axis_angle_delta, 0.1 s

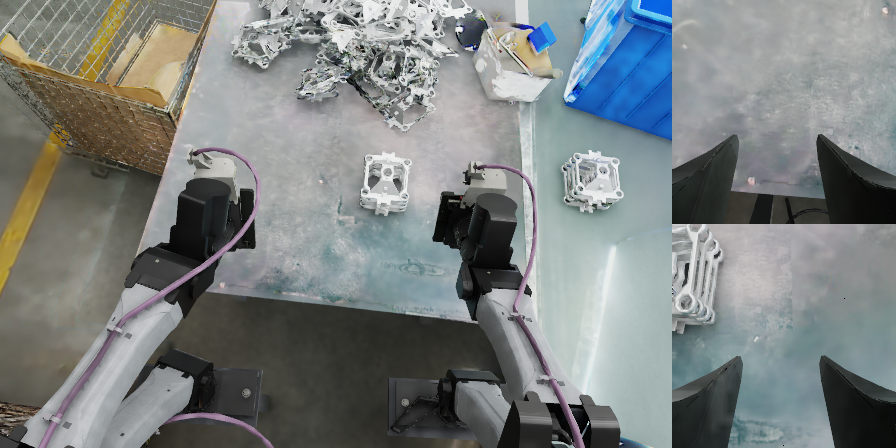R 333 -231 109, 84 0 -54, -1 -100 -1, 58. L 280 185 154, 76 3 -65, 3 -100 0, 58. Camera -24 -14 875, 39 2 -92, 5 -100 1

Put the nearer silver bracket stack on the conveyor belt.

right position: -0.8 1.9 0.2; rotation: -0.08 0.02 -1.00 4.7; gripper: 5.8
left position: -0.2 0.1 0.1; rotation: 0.06 0.22 -0.97 2.1; gripper: 5.8
